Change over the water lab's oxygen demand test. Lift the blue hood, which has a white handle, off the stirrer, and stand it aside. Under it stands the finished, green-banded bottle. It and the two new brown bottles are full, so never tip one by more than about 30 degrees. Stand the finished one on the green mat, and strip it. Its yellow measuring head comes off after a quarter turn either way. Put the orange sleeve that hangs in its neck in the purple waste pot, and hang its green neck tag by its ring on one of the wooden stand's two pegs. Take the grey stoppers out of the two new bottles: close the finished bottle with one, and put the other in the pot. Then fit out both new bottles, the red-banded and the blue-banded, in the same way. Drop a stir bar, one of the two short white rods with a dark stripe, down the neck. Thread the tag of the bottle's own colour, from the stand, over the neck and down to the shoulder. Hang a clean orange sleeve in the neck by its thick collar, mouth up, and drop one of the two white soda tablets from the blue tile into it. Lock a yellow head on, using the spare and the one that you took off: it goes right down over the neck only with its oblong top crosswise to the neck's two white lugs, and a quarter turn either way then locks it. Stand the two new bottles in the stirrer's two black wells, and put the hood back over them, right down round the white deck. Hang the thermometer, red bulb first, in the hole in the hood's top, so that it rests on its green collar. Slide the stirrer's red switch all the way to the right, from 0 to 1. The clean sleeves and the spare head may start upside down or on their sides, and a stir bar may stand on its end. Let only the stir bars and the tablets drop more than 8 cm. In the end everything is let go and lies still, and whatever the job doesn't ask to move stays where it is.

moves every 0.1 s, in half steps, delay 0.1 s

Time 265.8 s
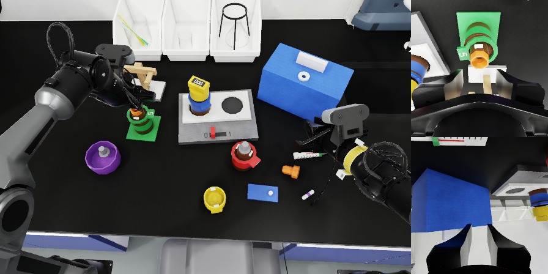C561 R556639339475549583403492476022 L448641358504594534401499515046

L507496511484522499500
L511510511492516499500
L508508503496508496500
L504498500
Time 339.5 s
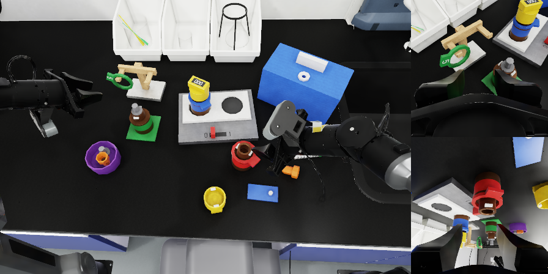C561 R528644328445574538449505414050 L426635363561561551565500424041

R615566462479486462500
R601560461477488468500
R579556465480490474500
R565554468482492480500
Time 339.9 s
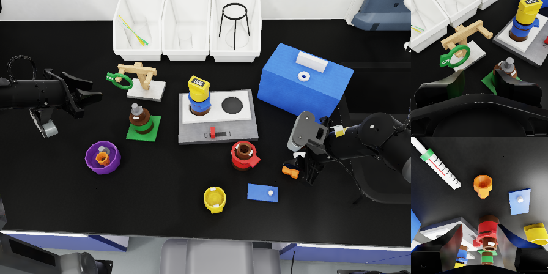C561 R546652322459588525457506410050 L426635363561561551565500424041

R540552480489494487500
R521550490491498493500
R508538497496498496500
R506526501
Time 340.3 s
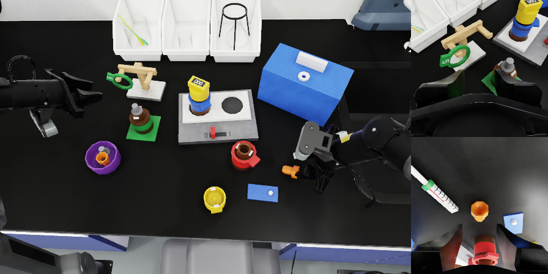C561 R552658319464592518460502408050 L426635363561561551565500424041

R504516502
R502512500
R502512500
R502512500
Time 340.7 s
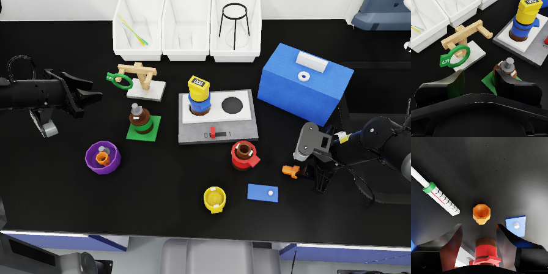C561 R552659319465592519460504408050 L426635363561561551565500424041

R502512500
R502512500
R502512500
R502510500
R502506500
hold
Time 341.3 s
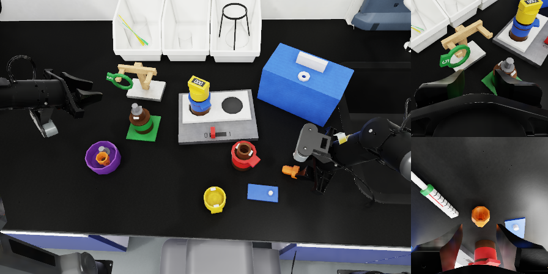C561 R552660319465592518461503408050 L427635363561561551565500424041

hold
hold
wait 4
R498514500
R494526499
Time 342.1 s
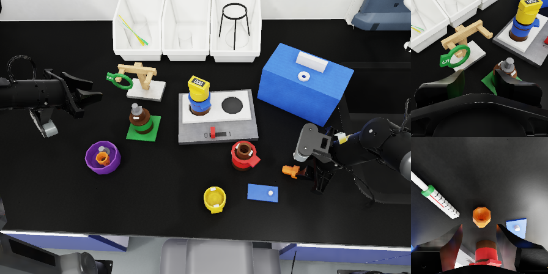C561 R552661319465592518460503408050 L427635363561561551565500424041

R494522499
R492520499500498500500
R492518499
R492520499498494500500
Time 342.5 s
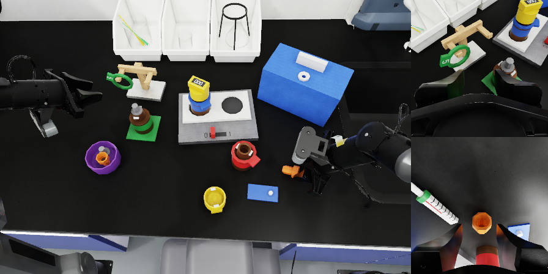C561 R552664320465592518459503409050 L427635363561561551565500424041

R494514499
R494512501
R492512501
R492514503
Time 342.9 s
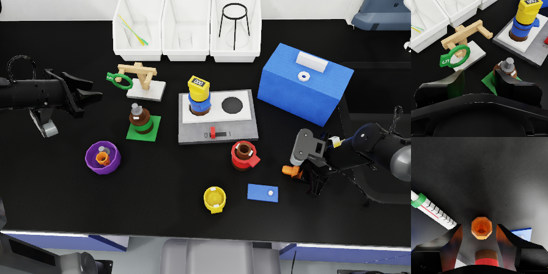C561 R552667320465592517461502408050 L427635363561561551565500424041

R492516503
R492510501
R494504499
R494500497
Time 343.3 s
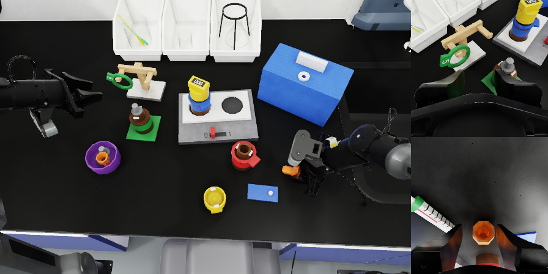C561 R551670321465592517460502408050 L427635363561561551565500424041

R496500496
R496500496
R495500494
R495498494
R496498496
R496498496
R496498496
R496498496
R496498496
R496498496
R496498496
R498498498
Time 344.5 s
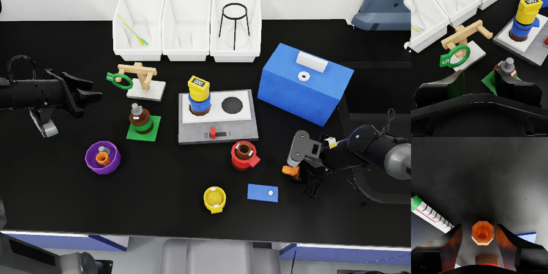C561 R551670320465592517461502408050 L427635363561561551565500424041

hold
hold
hold
R500498498502498500460
R500498498502498500460
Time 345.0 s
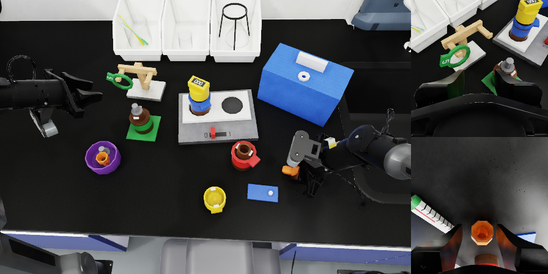C561 R551670320465592517461502408043 L427635363561561551565500424041

R500498498502498500465
R500498500500500500471
R500498500500500500471
R500498500500502500471
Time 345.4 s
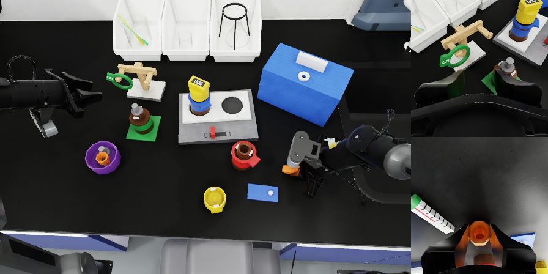C561 R551670320465592517462502407030 L427635363561561551565500424041

R500480502502500500490
R500464504504500500490
R502462504502502500490
R505466506498504502490
R505478506
R505484506
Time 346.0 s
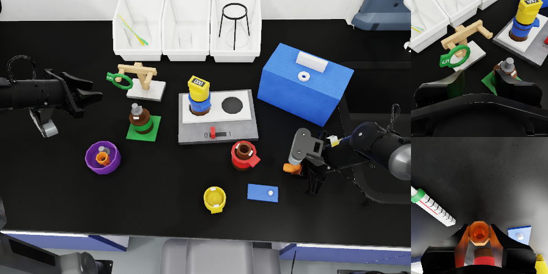C561 R551666320465592516462502408030 L427635363561561551565500424041

R503488506
R503488508
R503490506
R503492506
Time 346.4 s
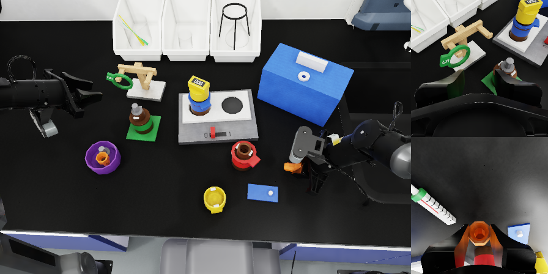C561 R551665320464592516461501408030 L427635363561561551565500424041

R503494506
R503494506
R503494506
R503494506
R503494506
R502494504
R500496502
hold
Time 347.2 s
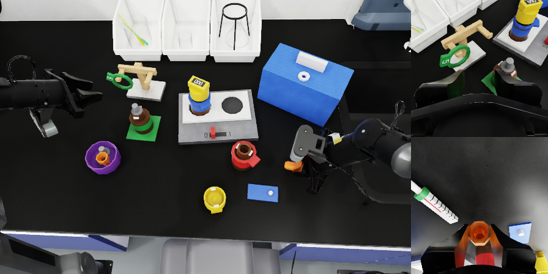C561 R551665321464592516461501408030 L427635363561561551565500424041

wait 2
R496480500494512505490
R492462499489526509490
R482456500476548518490
R474460498466564525490
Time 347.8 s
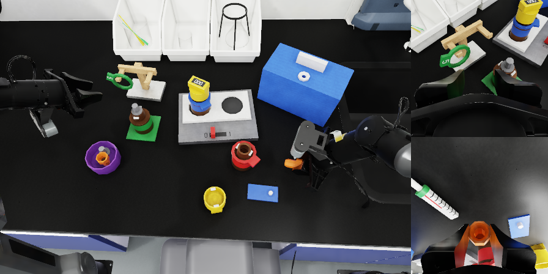C561 R550661321463591516453497412030 L427635363561561551565500424041

R470472499456572530490
R466480499453576530490
R462482501451576531490
R460484502449576531490
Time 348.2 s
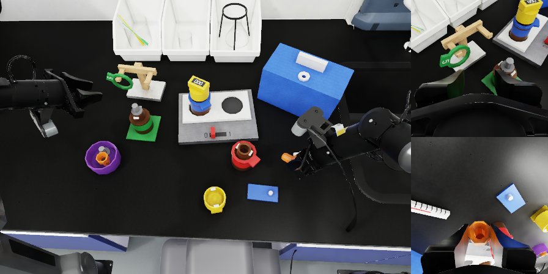C561 R547656321456589513426472439030 L427635363561561551565500424041

R458482504447576531490
R456478504447576533490
R456476506447574533490
R457474508447572533490
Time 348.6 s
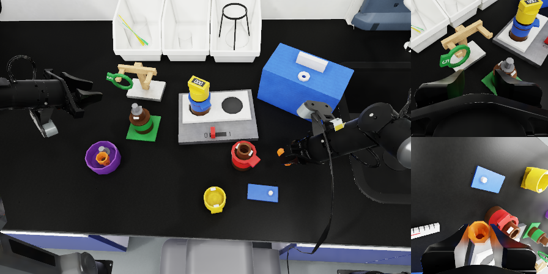C561 R542653322448585510415449485030 L427635363561561551565500424041

R455470510445572531490
R453468512443572531490
R451466512441570533490
R449466513441568533490
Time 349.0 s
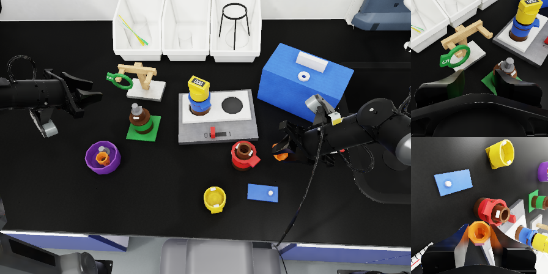C561 R537649324440579510428440535030 L427635363561561551565500424041

R447464515439568534490
R445464515437566534490
R443462515435564534490
R441462515435562536490
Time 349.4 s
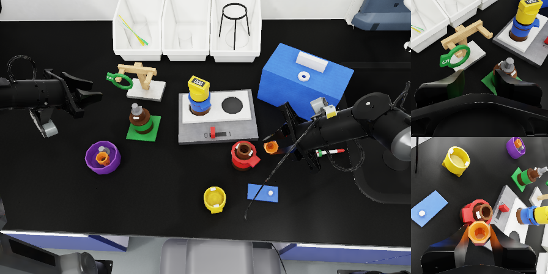C561 R531644326432572511458449575030 L427635363561561551565500424041

R445466519439558534490
R448470521441556531490
R456478520448546527490
R459482518456538522490
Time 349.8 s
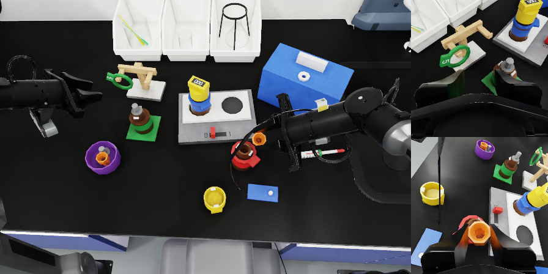C561 R523640328425565512493474596030 L427635363561561551565500424041

R465490515466530519490
R469496513469526517490
R475508508475520514490
R480520504479514512490
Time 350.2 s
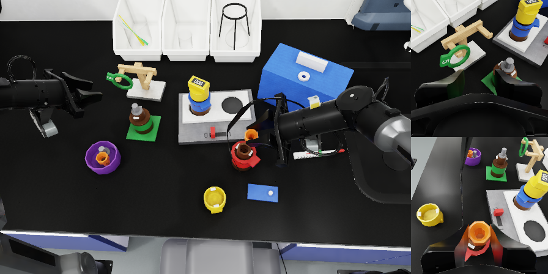C561 R520640330423562512510494599030 L427635363561561551565500424041

R486516501489508509490
R488510497493504507490
R490502497497502506490
R490498497497502506490
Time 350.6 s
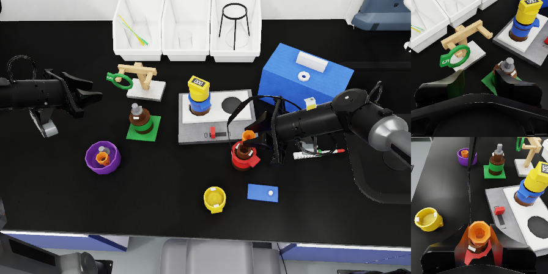C561 R519642330422562512515499599030 L427635363561561551565500424041

R490498497497502506490
R490498497
R490498497
R490498495
R490498495
R490498495496500504490
R490498495496500504490
R490498497497500506490
R492498497
R492498497
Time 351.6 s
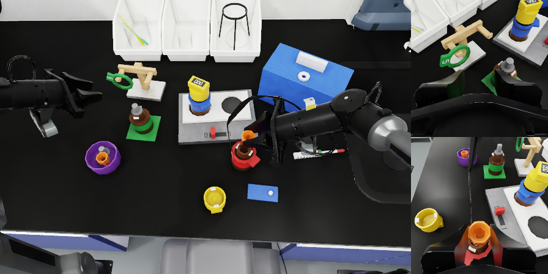C561 R518642330422562512515500599030 L427635363561561551565500424041

R492496497
R492496497
R492496497
R491496495
R493498495
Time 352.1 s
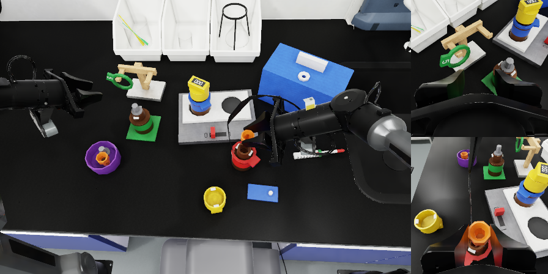C561 R518642331421561512515500599030 L427635363561561551565500424041

R495500494
R495500494
R497500494
R497500494
R497500494
R498500496
R498500496
R498500496
R498500496
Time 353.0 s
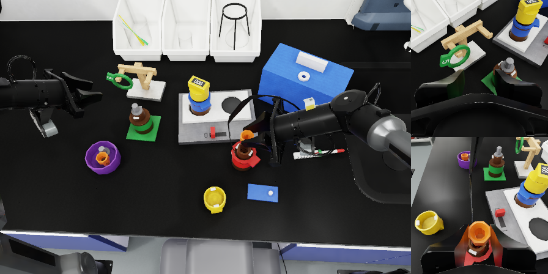C561 R518642330421560512515501599030 L427635363561561551565500424041

R495508492
R493516489
R495524492
R500528498502500498490
R502528504
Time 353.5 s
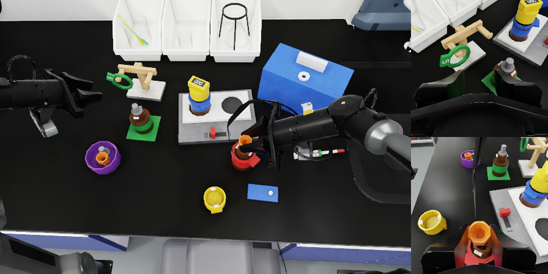C561 R517644328420559510514502599030 L427635363561561551565500424041

R500526504
R500522502500500500490
R500520504
R502520502
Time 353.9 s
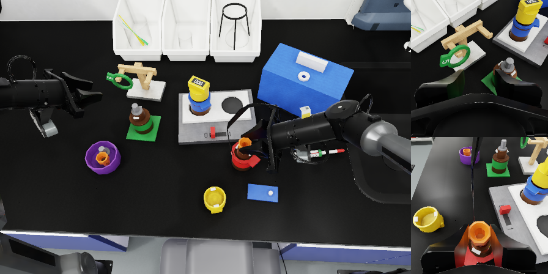C561 R517648329420559511514501599030 L427635363561561551565500424041

R504522502
R504518504
R504510502
R504506502
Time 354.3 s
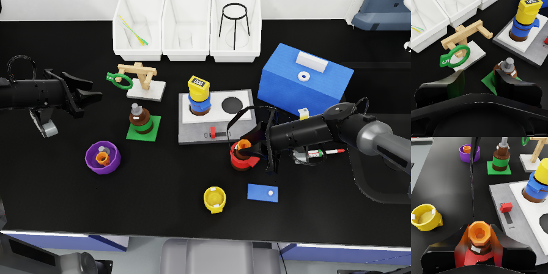C561 R517651329420559510514502599030 L427635363561561551565500424041

R504502502
R504502502
R504502502
R504502502
R504502502
R504500502
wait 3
R502500500500498498527
R502500500500498498527
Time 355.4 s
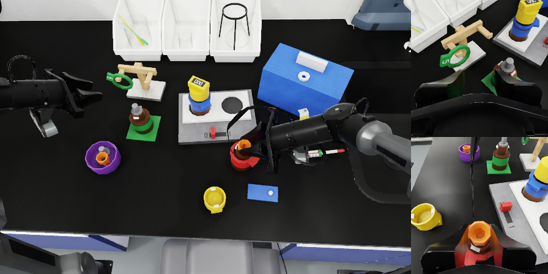C561 R517651329420559510514502599032 L427635363561561551565500424041

R502500500500500498523
R500498500500500500505
hold
hold
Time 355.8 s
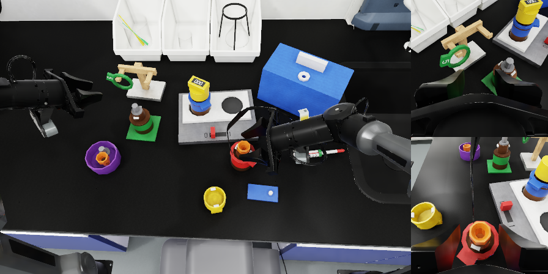C561 R517651329421560510514502599056 L427635363561561551565500424041

hold
R506478501502498500500
R514458501504498502500
R524442498506498499500
R530434493506498499500
R549466463509490483500
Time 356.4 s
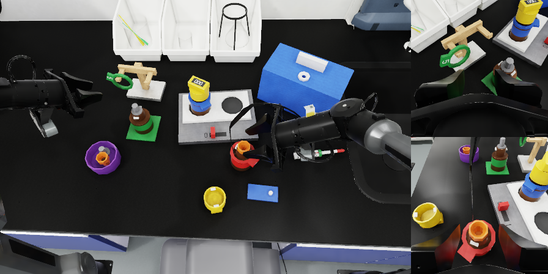C561 R520647329421560511514501599056 L427635363561561551565500424041

R569498436511484469500
R578544411512474457500
R581578400508468453500
R563590400498452458500
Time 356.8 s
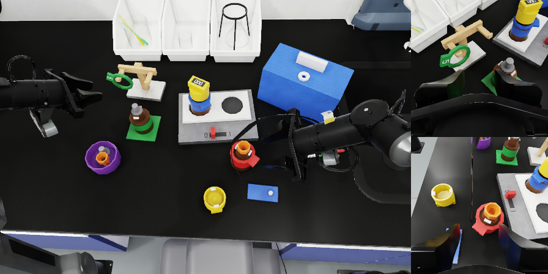C561 R530646319430571507504494600056 L427635363561561551565500424041

R548590405491442463500
R525558440491442471500
R511534467494444476500
R501518492497452484500
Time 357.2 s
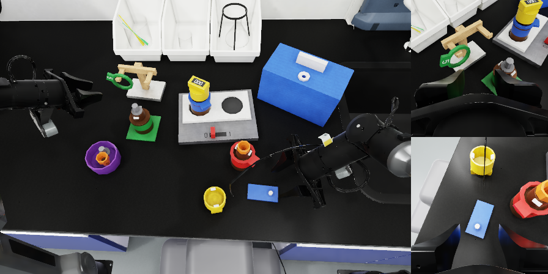C561 R537657307445582487475498597056 L427635363561561551565500424041

R498514502499460488500
R494526505501470490500
R492536505501478492500
R494530503501486494500
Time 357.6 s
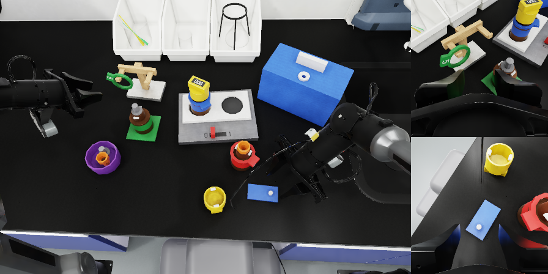C561 R535658307452585477457500590056 L427635363561561551565500424041

R500522504503492494500
R503514506504494496500
R504512504502496496500
R504510504502496496500
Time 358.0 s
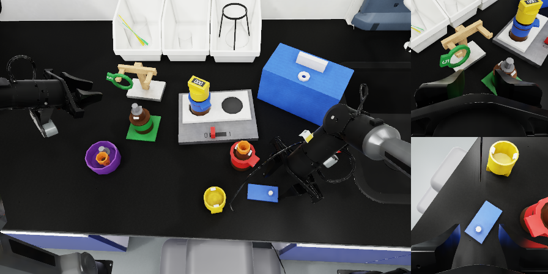C561 R535660307454585476454501589056 L427635363561561551565500424041

R504510504502496496500
R504510504502496496500
R504510504502496496500
R504510504502496496500
R504510504502496496500
R504508504
R502506502
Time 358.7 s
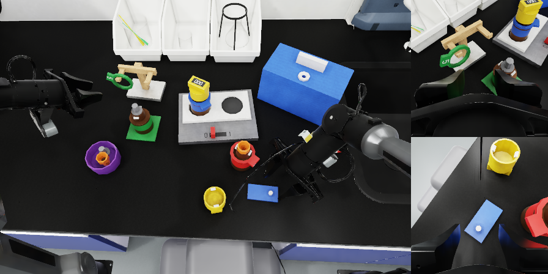C561 R535661307455586475453501588056 L427635363561561551565500424041

hold
hold
hold
R497514494500500498474
R495526488498500498474
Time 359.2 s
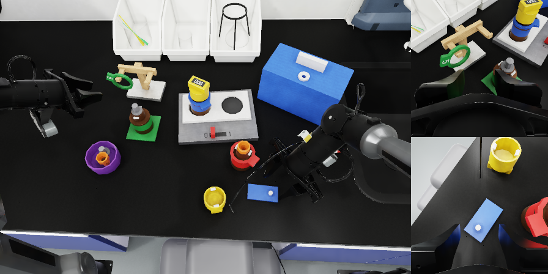C561 R535662307455586475453501588051 L427635363561561551565500424041

R495526486498502500486
R497526486
R495524488
R493522491498502500500
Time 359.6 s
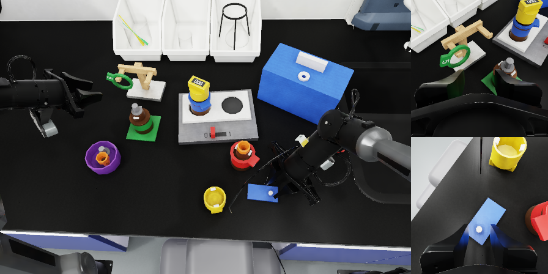C561 R534665307456586476453501588031 L427635363561561551565500424041

R495518490
R495516492
R496516496
R496518498498500500500
